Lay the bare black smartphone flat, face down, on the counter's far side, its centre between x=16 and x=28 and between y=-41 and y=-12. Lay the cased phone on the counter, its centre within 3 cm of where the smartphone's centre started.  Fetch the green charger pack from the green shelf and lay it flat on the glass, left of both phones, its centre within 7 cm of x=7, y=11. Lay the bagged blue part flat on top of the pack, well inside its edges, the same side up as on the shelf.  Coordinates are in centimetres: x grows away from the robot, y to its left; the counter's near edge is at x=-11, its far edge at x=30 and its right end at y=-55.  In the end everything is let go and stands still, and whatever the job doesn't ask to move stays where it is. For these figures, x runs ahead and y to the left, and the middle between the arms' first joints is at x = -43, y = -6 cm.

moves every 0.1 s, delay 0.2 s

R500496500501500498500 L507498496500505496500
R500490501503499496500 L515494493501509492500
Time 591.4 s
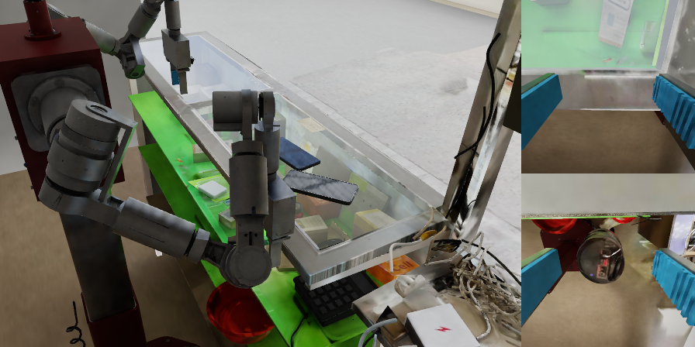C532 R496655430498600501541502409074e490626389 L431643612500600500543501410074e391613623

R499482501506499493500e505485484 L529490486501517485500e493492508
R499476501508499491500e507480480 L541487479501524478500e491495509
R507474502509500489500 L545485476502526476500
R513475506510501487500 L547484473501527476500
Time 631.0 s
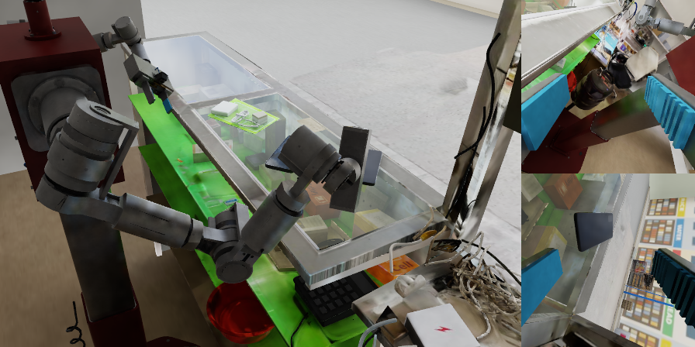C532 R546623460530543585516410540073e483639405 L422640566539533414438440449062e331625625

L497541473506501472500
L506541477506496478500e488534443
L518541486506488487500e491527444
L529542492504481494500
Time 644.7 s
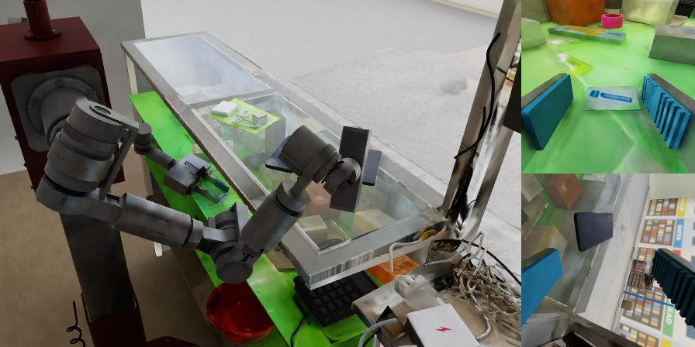C532 R546623460530543585516410540073e483639405 L466707553585532459456500410055e341659585

L500500500501500500494
L500500500500500500494
L499500500500500500494
L500500500500500500494
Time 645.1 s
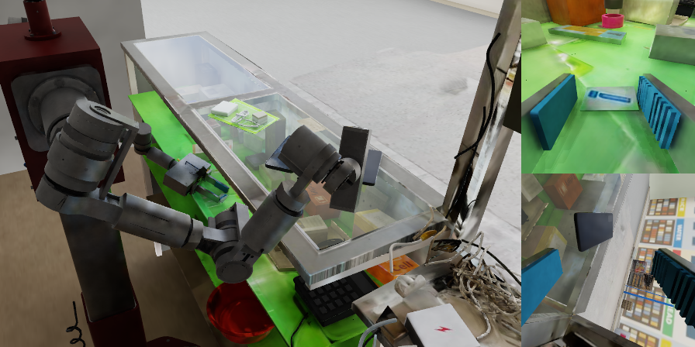C532 R546623460530543585516410540073e483639405 L466707553585532459456500410048e341659585

L500500500500500500494
L500500500500500500494
L500500500500500500494
L500500500500500500495
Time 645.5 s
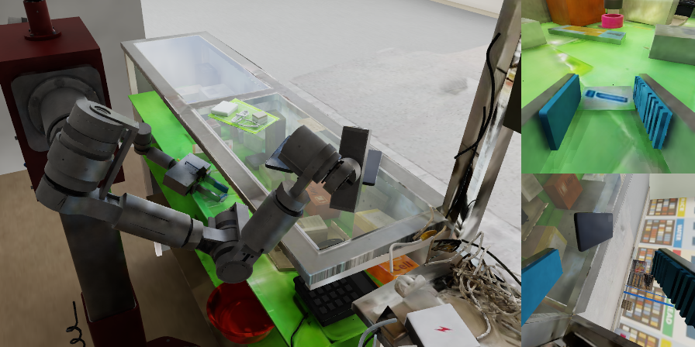C532 R546623460530543585516410540073e483639405 L466707553585532459456500410043e341659585

L500498500500500500495
L499495500500500500507
L494490500500500499500
L489487501499500498500
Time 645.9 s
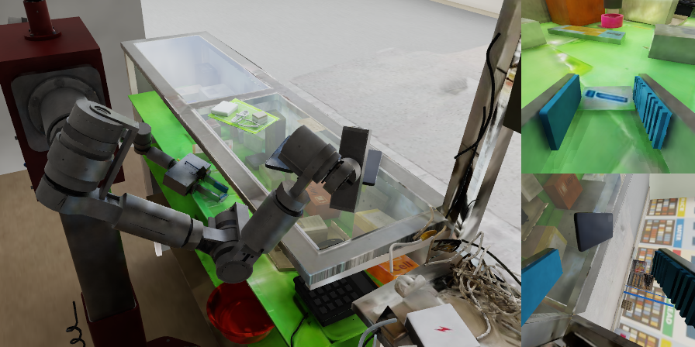C532 R546623460530543585516410540073e483639405 L466707553585533459456501410043e341658585

L488490501499500498500
L489493501499500498500
L493496500
L498499500
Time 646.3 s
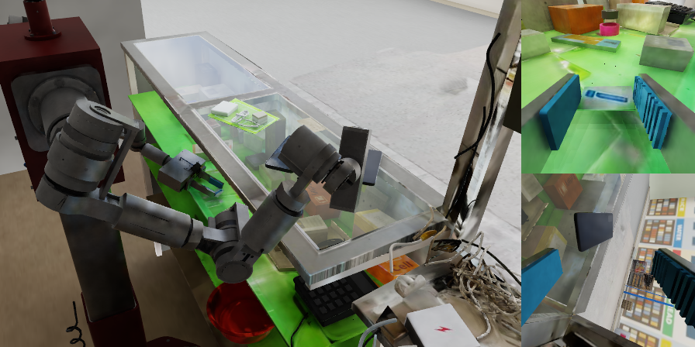C532 R546623460530543585516410540073e483639405 L462703553586530458456501410043e336657586

hold
hold
L495493499500502499505
L489487498500503498500
L477477497501506495500
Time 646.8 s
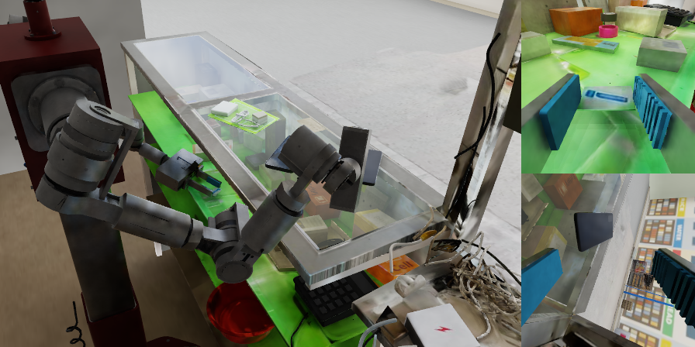C532 R546623460530543585516410540073e483639405 L460702553586529458455501410043e334657586

L467468495501509494500
L462464496500510494500
L460461495500511493500
L461459496500512493500
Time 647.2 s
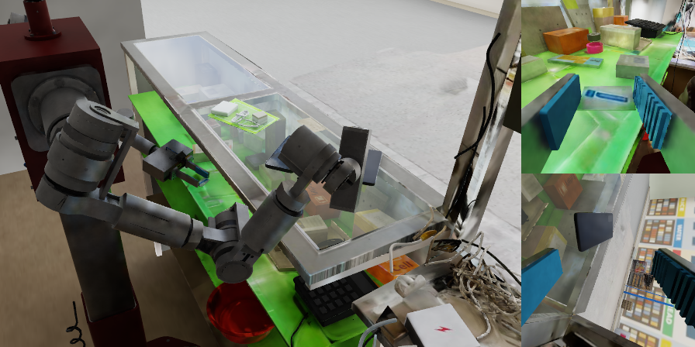C532 R546623460530543585516410540073e483639405 L449690552583523449446506416043e325653590

L463458497501513492500
L467455499501515491500
L470453501500516491500
L473451503501516490500e500490516
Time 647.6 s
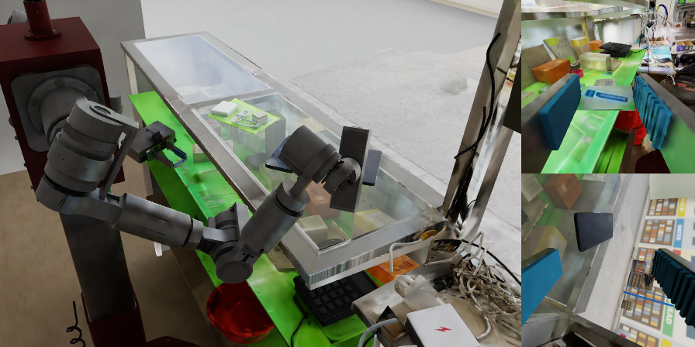C532 R546623460530543585516410540073e483639405 L433673550574514434432513428043e316646595

L475452503501516490500e505492516
L490457506501513494500
L506462510501509497500
L526468515502504500500
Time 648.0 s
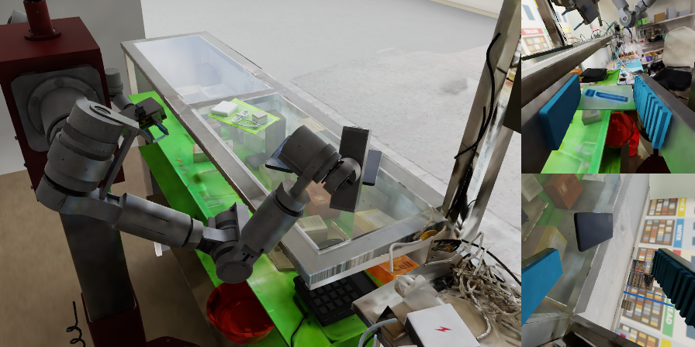C532 R546623460530543585516410540073e483639405 L422653552557506418420523445043e317641603

L541474518502501504500
L546476518503500505500
L548476518503500505500e550490525
L548477519502499505500e552490520
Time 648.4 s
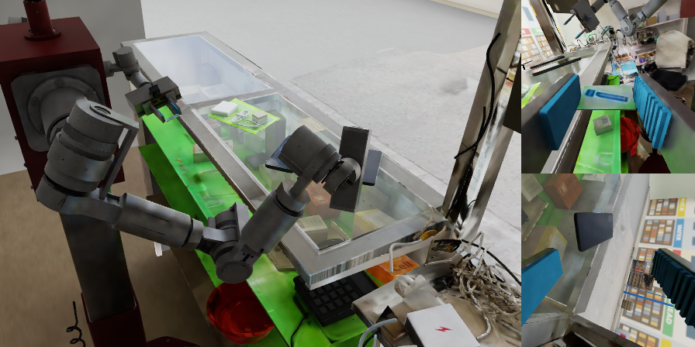C532 R546623460530543585516410540073e483639405 L434640558552509415416522450043e332637616

L547478518502499505500
L546487518503499507500
L545495519503499508500
L543506518502498510500
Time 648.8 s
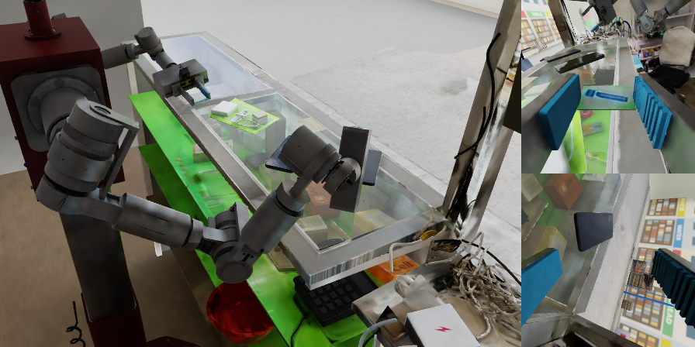C532 R546623460530543585516410540073e483639405 L455632566553517417415515449043e353631625

L543511518503498510500e546489496
L538513515503498509500e543490493
L531511512502498507500
L521512509501499504500
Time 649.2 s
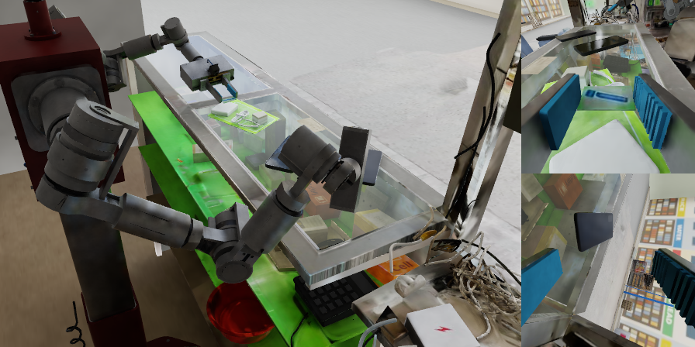C532 R546623460530543585516410540073e483639405 L474635574552528419415505447043e372625626

L513511504
L508511503
L505510502
L503507501
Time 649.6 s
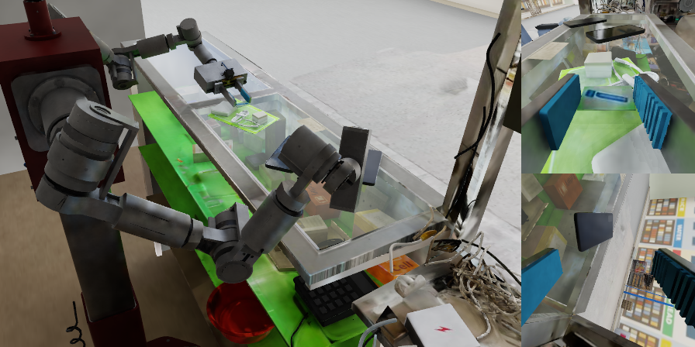C532 R546623460530543585516410540073e483639405 L482641578551532421416501446043e381623624

L502504501
L501502500
hold
hold
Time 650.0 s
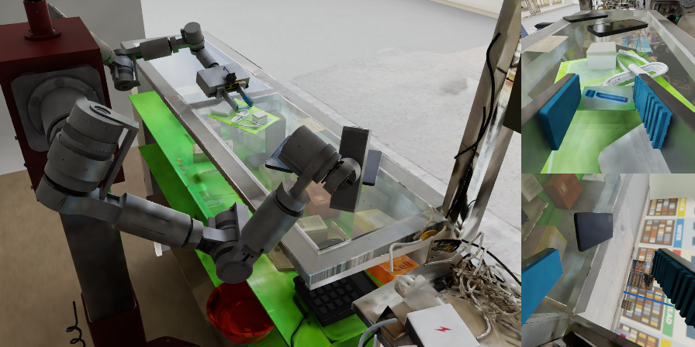C532 R546623460530543585516410540073e483639405 L483644578551532420416501446043e383623623

hold
L500499500500500501520
L500500500500500501520
L501500501500500500507
L500500500
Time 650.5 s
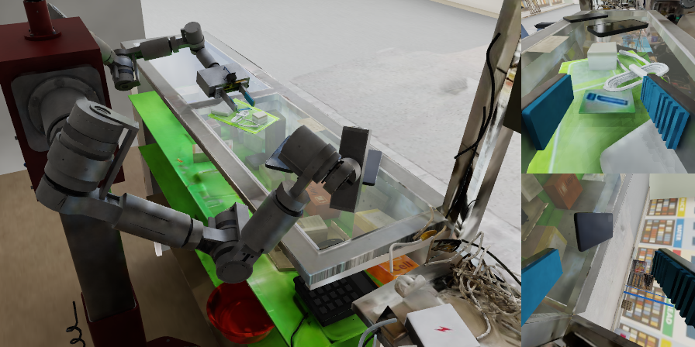C532 R546623460530543585516410540073e483639405 L483643578551533421416501446059e383623623

hold
hold
hold
hold
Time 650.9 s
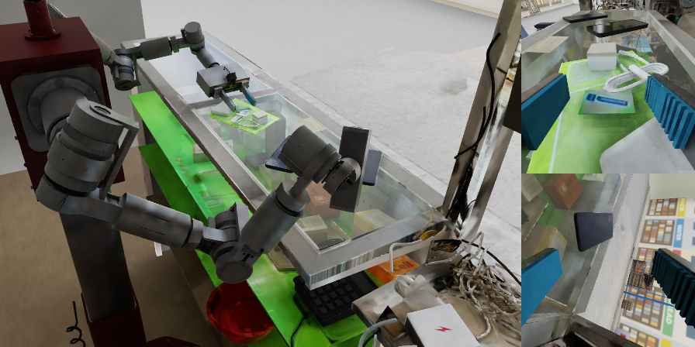C532 R546623460530543585516410540073e483639405 L483643578551533420416501446062e383623623

L500497500
L500494500
L498487502
L496482504501499501500
L489478510504498503500
L483475515507497504500
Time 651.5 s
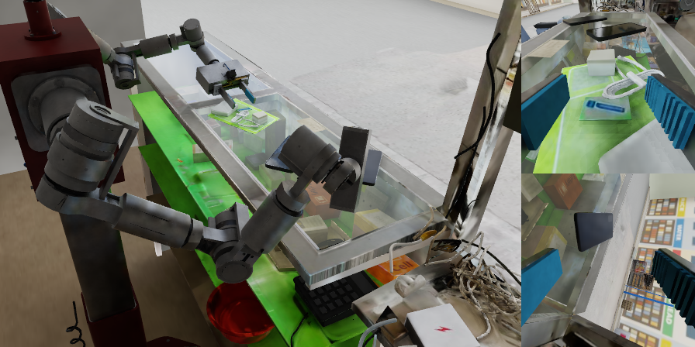C532 R546623460530543585516410540073e483639405 L482640578551533420416500446062e382621624

L477474521509496506500
L472473525510495507500
L472474524509495507500
L474476523509495506500
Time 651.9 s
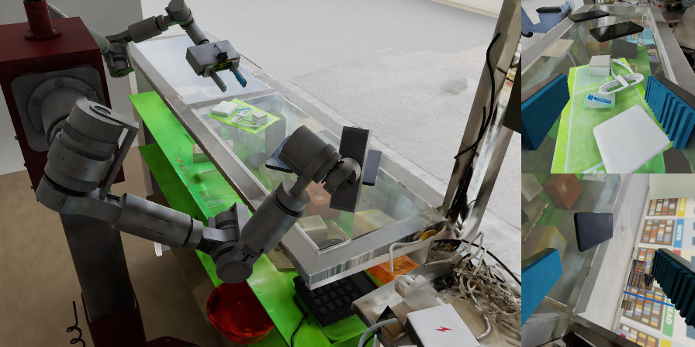C532 R546623460530543585516410540073e483639405 L474629585552545427419499442062e375612631

L482483516506497504500
L489488511504498503500e495491503
L495495505e500498500
hold
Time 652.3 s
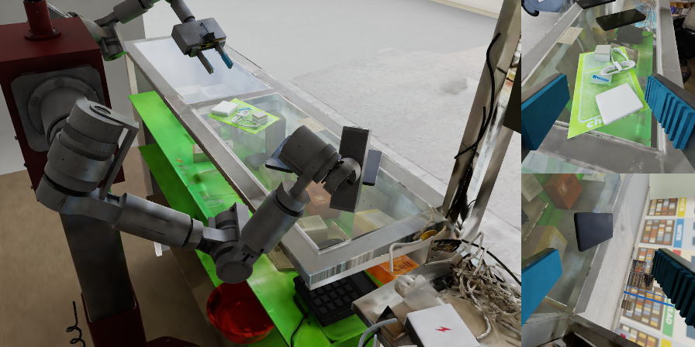C532 R546623460530543585516410540073e483639405 L465620594552556436422500437062e368602637

hold
hold
hold
hold
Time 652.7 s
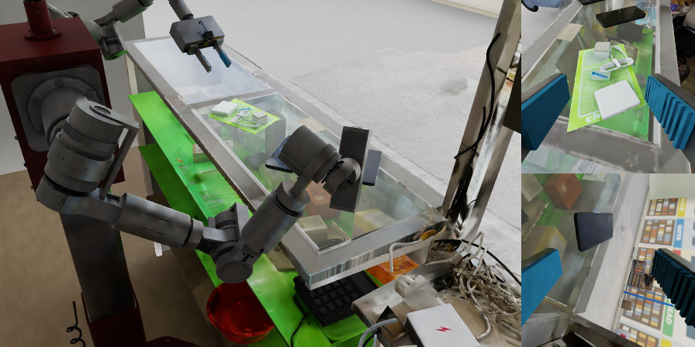C532 R546623460530543585516410540073e483639405 L464619595552557436423499437062e368602637

hold
hold
hold
hold
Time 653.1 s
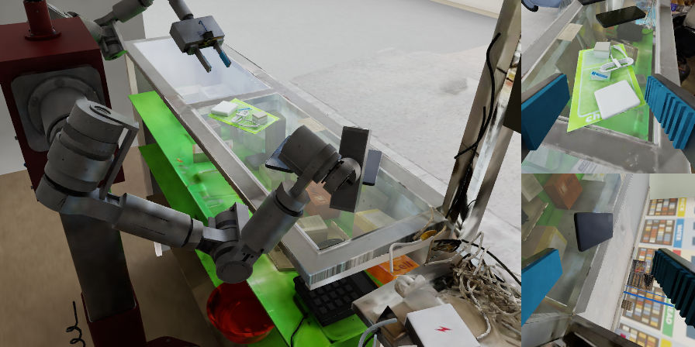C532 R546623460530543585516410540073e483639405 L464619595552557436423499437062e368602637

hold
hold
hold
hold
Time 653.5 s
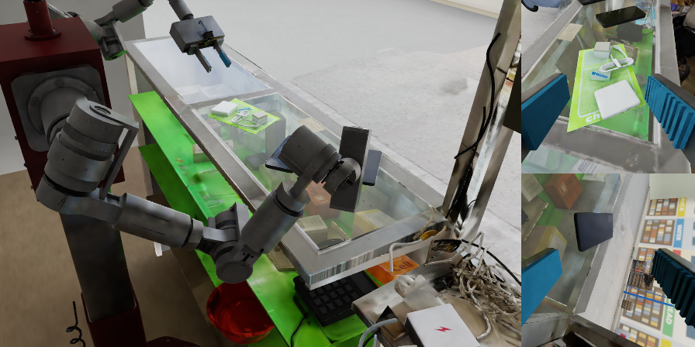C532 R546623460530543585516410540073e483639405 L464619595552557436423499437062e368602637

done
